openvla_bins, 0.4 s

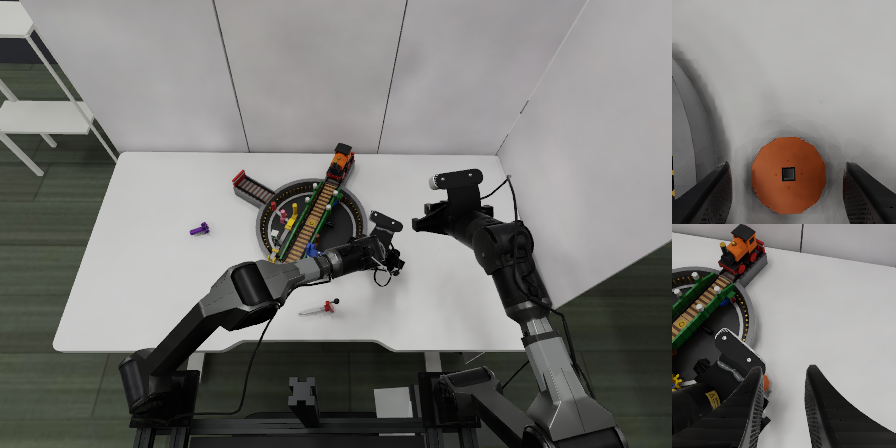R 192 -30 744, -19 -27 95, 97 -17 15, 23. L 112 72 1006, 22 6 97, 88 42 -22, 60. Camera 939, 3 -51 -86

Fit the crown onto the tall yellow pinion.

128 128 128 128 128 128 60 129 131 136 128 128 128 154
